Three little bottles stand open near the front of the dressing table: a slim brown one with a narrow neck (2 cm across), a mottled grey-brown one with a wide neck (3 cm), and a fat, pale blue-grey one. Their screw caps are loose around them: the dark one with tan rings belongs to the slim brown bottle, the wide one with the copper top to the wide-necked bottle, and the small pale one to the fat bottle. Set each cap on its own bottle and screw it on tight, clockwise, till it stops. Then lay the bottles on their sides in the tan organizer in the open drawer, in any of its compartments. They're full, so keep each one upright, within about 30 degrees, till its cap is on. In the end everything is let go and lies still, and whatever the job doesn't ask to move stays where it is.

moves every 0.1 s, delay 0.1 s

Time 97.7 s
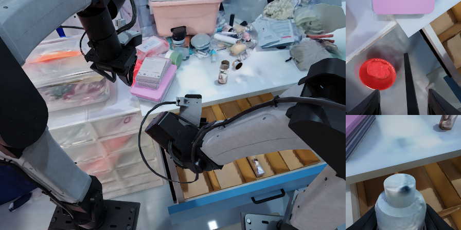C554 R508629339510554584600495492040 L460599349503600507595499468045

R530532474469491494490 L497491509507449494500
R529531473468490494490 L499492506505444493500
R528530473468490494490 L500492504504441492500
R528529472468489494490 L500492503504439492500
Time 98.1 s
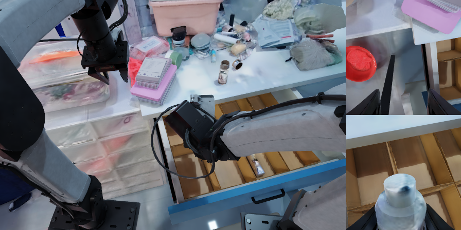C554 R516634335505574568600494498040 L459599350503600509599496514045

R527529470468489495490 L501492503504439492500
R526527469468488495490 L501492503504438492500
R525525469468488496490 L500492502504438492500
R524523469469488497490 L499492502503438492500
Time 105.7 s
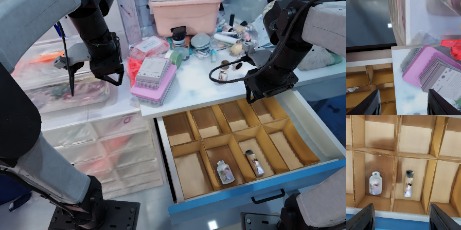C554 R552612345493599516594501535052 L459597352503599515479486597046

R504489542508497502500
R502491542509497502500
R502493545509497502500
R502495553510496502500
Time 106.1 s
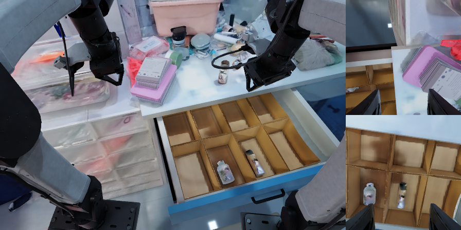C554 R554612355491598518593502538052 L459597352503599515479486597046

R502494545509497502500
R501497544509497502500
R500498546508497502500
R500501554509497502500
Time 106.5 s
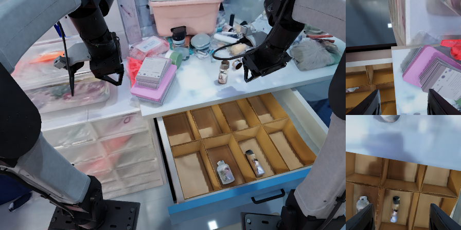C554 R555615367489597521592502540052 L459597352503599515479486597046

R500500544508498502500
R501501542508498502500
R501499544508498502500
R501500552509498502500
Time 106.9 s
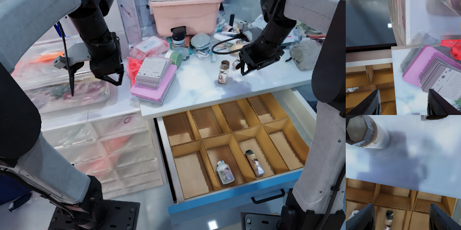C554 R556618379488597523591501542052 L459597352503599515479486597046

R501501543508498502500
R500502535506498502500
R500498531506499501500
R500496532507499501500
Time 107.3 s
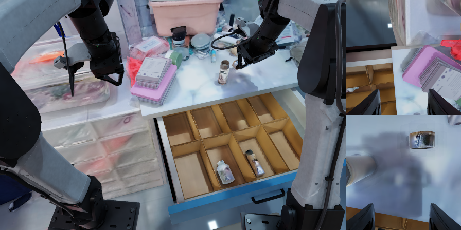C554 R556622390487596526590501543052 L459597352503599515479486597046

R500497527506499501500
R500498521504499501500
R500497519504499502500
R500497517504499502500
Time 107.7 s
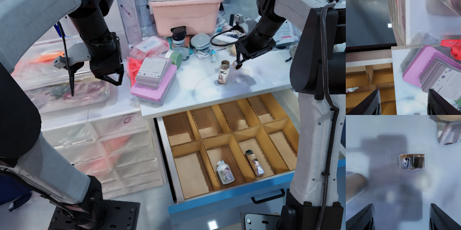C554 R556623396486595529590500543052 L459597352503599515479486597046

R500496516504499501500
R500496516504499501500
R500497516504499501500
R500496514503499501500
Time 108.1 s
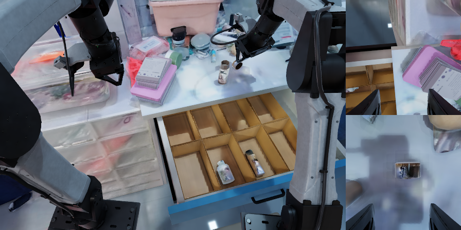C554 R557624399486594530590500544052 L459597352503599515479486597046

R500496511503499501500
R499495508503500501500
R499495506503500501500
R499494506503500501500
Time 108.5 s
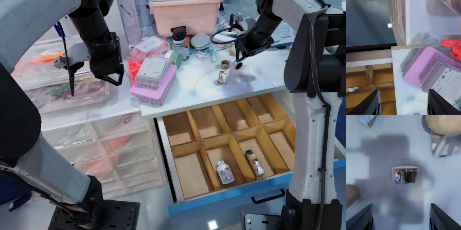C554 R557624401486594530590500544053 L459597352503599515479486597046

R499495506503500501500
R499495506503500501500
R499494506503500501500
R499494506503500501500
R499494506503500501500
R499494506503500501500
R499494506503500501500
R499495506503500501500
R500495506503500501500
R500495506
R500495506
R501495506
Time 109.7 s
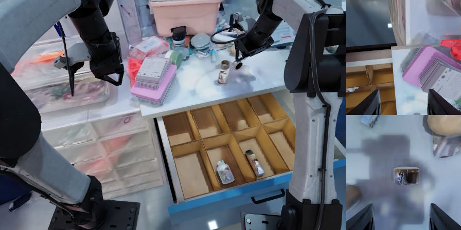C554 R557624401485594530590500545053 L459597352503599515479486597046

R501496506
R500496506
R500496505
R501497505
R500497505
R500497505
R500497505
R500498504
R501498504
R498511509
R497521513
R496529516
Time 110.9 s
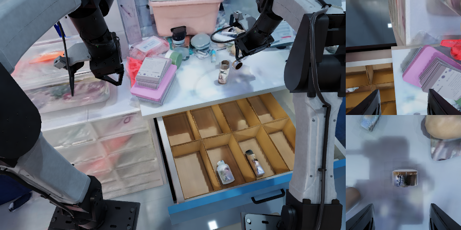C554 R557624402485594531590500545053 L459597352503599515479486597046

R495531514
R495522512
R495513512
R495509511503500500500
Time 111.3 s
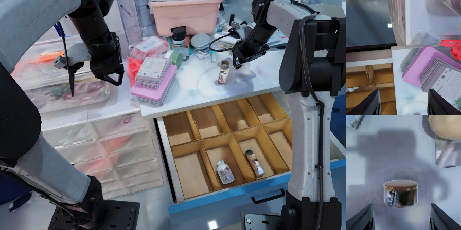C554 R557633405485594530590500545053 L459597352503599515479486597046

R495509510
R494511509
R493510508
R493509508
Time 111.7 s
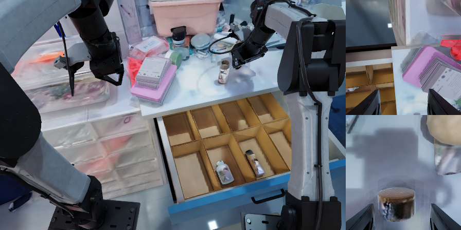C554 R557636406485594531590500545053 L459597352503599515479486597046

R493509507
R493507507
R493505506
R493503504
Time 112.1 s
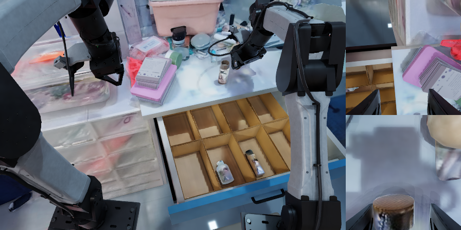C554 R557638407485594531590500545053 L459597352503599515479486597046

R493502504
R493501504
R493501503
R493501503
R493501503
R494501503
R494501503
R494501503
R494501503
R494501503
R495501503
R496502503
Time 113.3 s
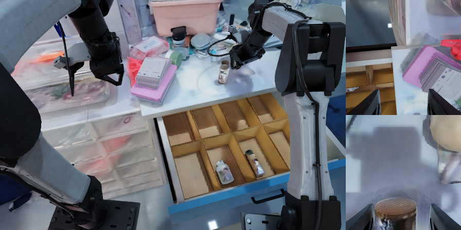C554 R556639408485594531589500545053 L459597352503599515479486597046

R497502503
R497502502
R497502502
R497501502
R497502502
R497502502
R497502502
R497502502
R497502502
R497502502
R497501501
R498500501
hold
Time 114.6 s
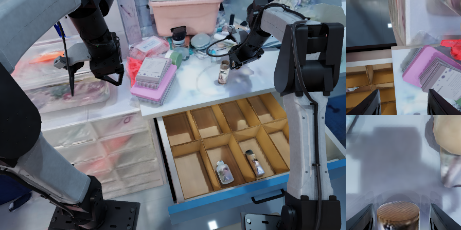C554 R555639408484594532589500545053 L459597352503599515479486597046

hold
hold
R501500500500500500471
R501500500500500500471
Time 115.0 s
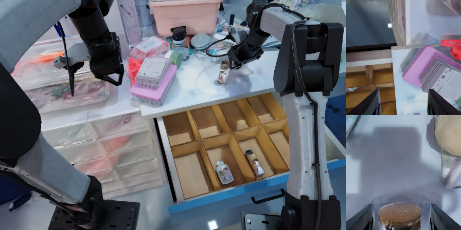C554 R555639408484593532589500545046 L459597352503599515479486597046

R501500500500500500484
R501500500500500500491
R501500500500500500491
R501500500500500500490
R505486492500503500490
R509472485500507500490
R515473474500513500490
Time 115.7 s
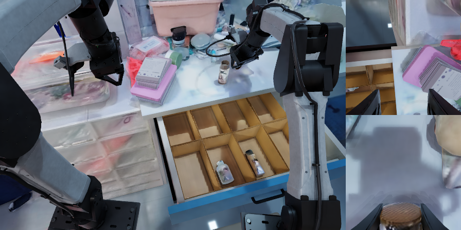C554 R555639408484594532590500544034 L459597352503599515479486597046

R519473465501518500490
R524474465503522499490
R526474473506523499490
R523477487507519499490
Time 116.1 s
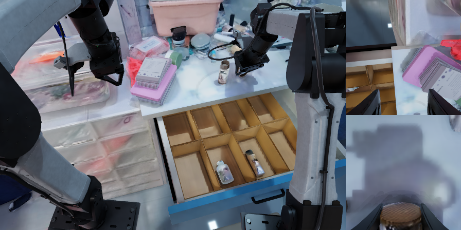C554 R557637395488595528595503531034 L459597352503599515479486597046

R520484490506516499490
R517490492506514498490
R515494487504513498490
R514491489504511498490
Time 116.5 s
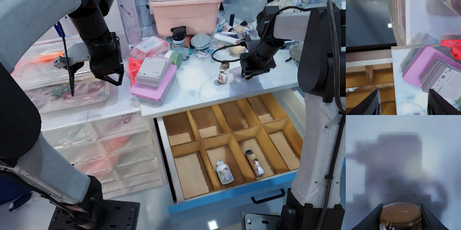C554 R561638391492595531599503517034 L459597352503599515479486597046

R513488496505508498490
R511488500506506498490
R510491500505504498490
R509494499504503498490
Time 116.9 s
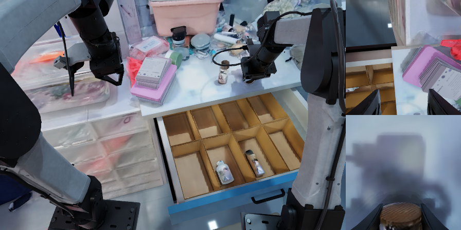C554 R562639389494594533599503511034 L459597352503599515479486597046

R509497499503503498490
R509498499503503498490
R509498499503503498490
R509497499503502498490
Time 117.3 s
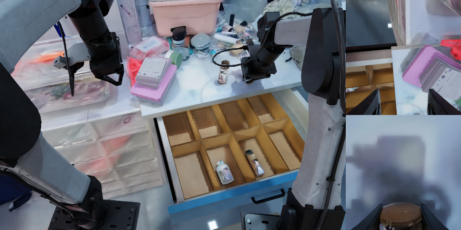C554 R562639389494594533599503510034 L459597352503599515479486597046

R509497499502502498490
R509497499502502498490
R509497499502502498490
R509497499502502498490
R509497499502502498490
R509497499502502498490
R505498500501501499490
R503499500
R500500501500500500490
hold
R500500501500500500522
R501500501500500500522
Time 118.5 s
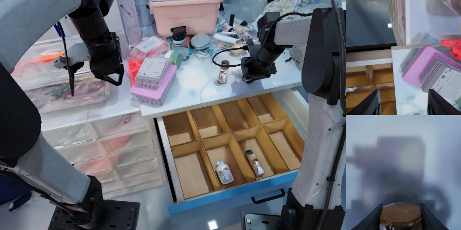C554 R562639389494594534599503510037 L459597352503599515479486597046

R501500501500500500515
hold
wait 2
R500499500495500499500
R500498499490500498500
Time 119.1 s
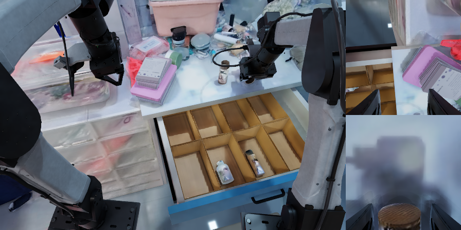C554 R562639389494594534599503510054 L459597352503599515479486597046

R500498497486500497500
R500501490482500497500
R500505483479500496500
R498508479478499496500
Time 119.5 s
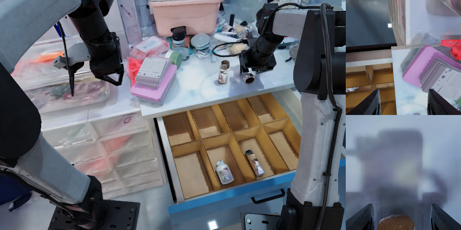C554 R563637394494596527599503510054 L459597352503599515479486597046

R497510477477499496500
R495509476477499496500
R496507477481499496500
R497505477486499497500
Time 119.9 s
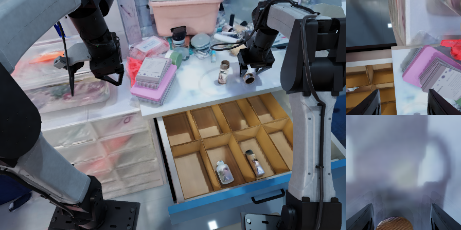C554 R563639394497599513600502510054 L459597352503599515479486597046

R497503477489499498500
R498501483492500498500
R498501487494500498500
R498500490495500498500
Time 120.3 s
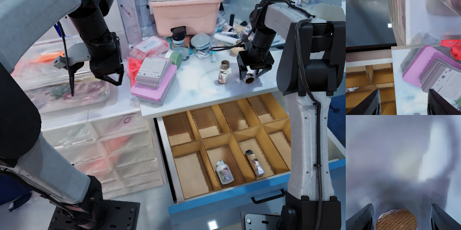C554 R563639391498600506600502510054 L459597352503599515479486597046

R498501491496499499500
R497501492496499499500
R497501491496499499500
R498501491496499499500
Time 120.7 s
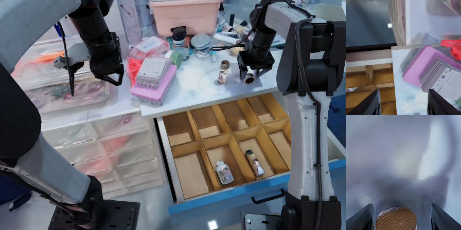C554 R563639391498600506600502509054 L459597352503599515479486597046

R497501491496499499500
R497502491496499499500
R497502491496499499500
R497501491496499499500
R497502491496499499500
R498501492496499499500
R497501491496499499500
R497501491496499499500
R497502491496499499500
R497502491496499499500
R497502491496499499500
R497502491496499499500
R497502491496499499500
R498502492496499499500
R498502493497499499500
R499501495
R501501497
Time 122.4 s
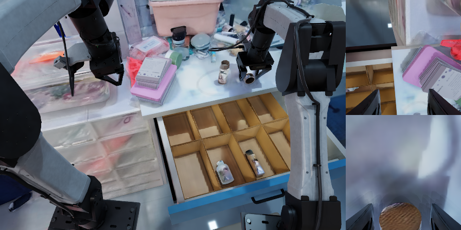C554 R562639390498600504599502510054 L459597352503599515479486597046

R501501497
R501501497
R501501496
R501501495
R501501495499500499470
R501500496500500499470
R501497499501500499483
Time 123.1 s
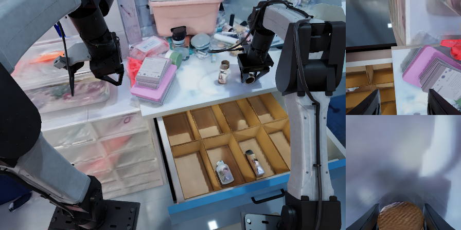C554 R562640388498600501599501510037 L459597352503599515479486597046

R501496500501500500491
R501496500501500500491
R500496500501500499491
R500474497503501499490
R499452495505501499490
R495435487512504497490
R492420482520506496490
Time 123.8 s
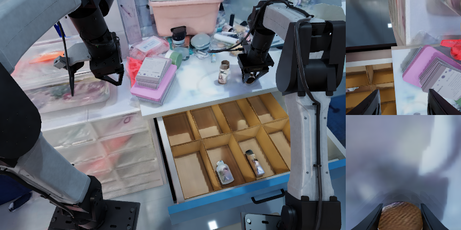C554 R562638387499600501600501510034 L459597352503599515479486597046

R489415479526508495490
R489417488532509495490
R491431493532510495490
R493443494531510495490
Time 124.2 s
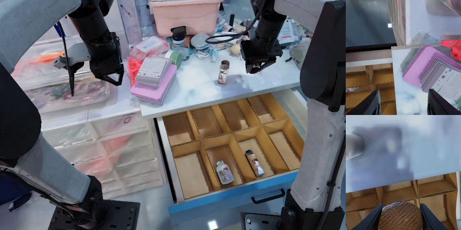C554 R557616376504598519600495504034 L459597352503599515479486597046

R494454495530511495490
R494457496531511495490
R494459498532512495490
R494458500533512495490
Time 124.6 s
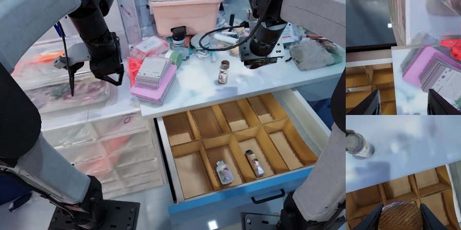C554 R554606370512591540599489496034 L459597352503599515479486597046

R494461501534512495490
R495463502534513496490
R496467502535513496490
R496468503535513497490
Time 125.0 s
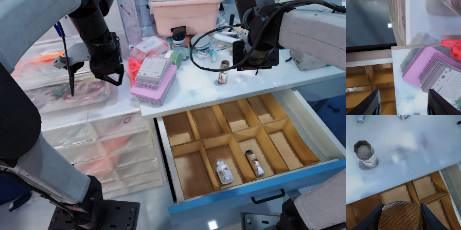C554 R549601366520578559598485486034 L459597352503599515479486597046

R496471502536513497490
R496470503537514497490
R496473503537514498490
R496474503538514499490
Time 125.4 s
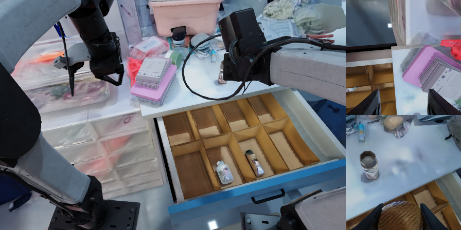C554 R545602363529561574596482477034 L459597352503599515479486597046

R496481504538514500490
R496486504539514500490
R496491506538514501490
R497495505534513501490
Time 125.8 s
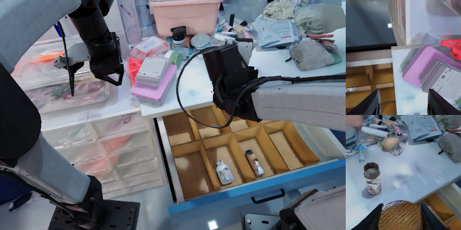C554 R542606362538538584593484466034 L459597352503599515479486597046

R498490504531511502490
R501478504527509505490
R502476502524508505490
R502478501521507505490
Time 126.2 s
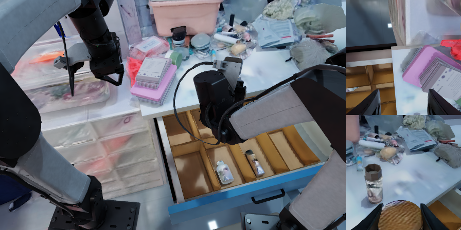C554 R540611363544520587590487458034 L459597352503599515479486597046

R501487498518506503490
R501492497515505502490
R502491496514505503490
R502490497514505503490
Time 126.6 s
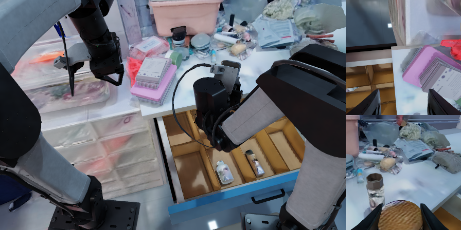C554 R539612364547510588588492453034 L459597351503599515479486597046

R501491496514504503490
R502491496512504503490
R503488496510503504490
R504484497508503504490
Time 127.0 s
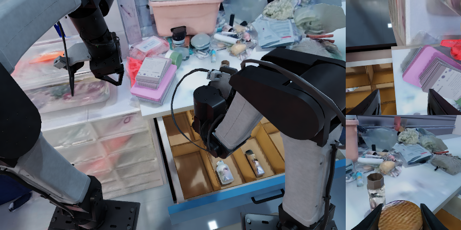C554 R538614364549504587587494451034 L459597352503599515479486597046

R503485497507502504490
R503488497505502503490
R502489498505501503490
R502489498505501503490
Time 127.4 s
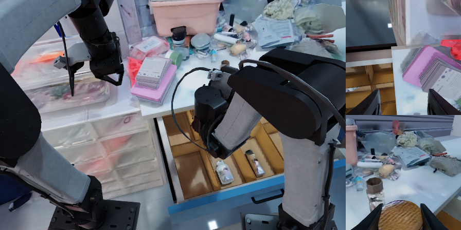C554 R538612364550502587587496450034 L459597352503599515479486597046

R502489498505501503490
R502490498505501503490
R502490498504501503490
R502490498504501503490
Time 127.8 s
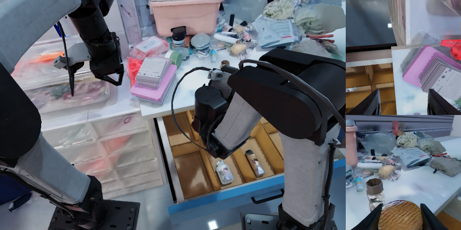C554 R538612364550502587587497450034 L459597352503599515479486597046

R502491498504501502490
R502491498504501502490
R502491498504501502490
R502491498504501503490
R502491498504501503490
R502491498504501503490
R502491498504501502490
R502491498504501502490
R502491498504501503490
R502492498504501503490
R502492498504501503490
R502492498504501503490
R502492498504501503490
R502492498504501503490
R502492498504501503490
R503491513505501502490
R504490528505501502490
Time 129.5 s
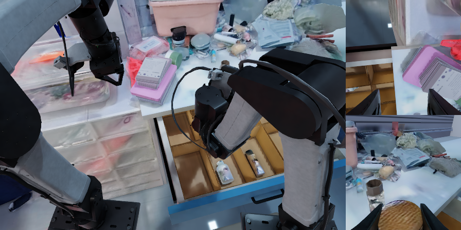C554 R538611364550501586586497450034 L459597351503599515479486597046

R503490542505500502490
R503493536504500500490
R501497536502498499490
R499500534501497498490
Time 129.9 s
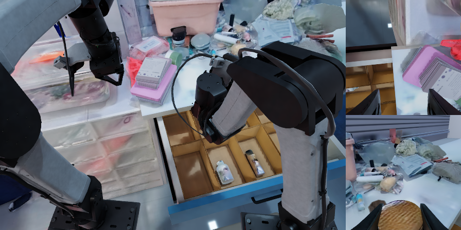C554 R540609373554497584584503446034 L459597351503599515479486597046

R499497536501497498490
R501497533501497498490
R501499528500497498490
R499504522499497497490
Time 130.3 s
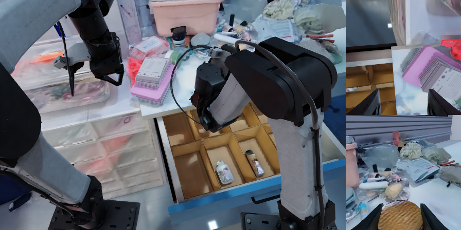C554 R540608383553495585585505447034 L459597351503599515479486597046

R499507518499497497490
R499509514499498498490
R501508513
R501505512
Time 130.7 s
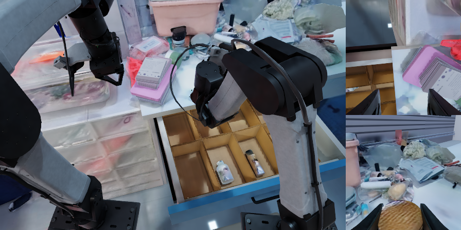C554 R540610387552496585585503448034 L459597351503599515479486597046

R501504512
R501504512
R501503510
R502501508
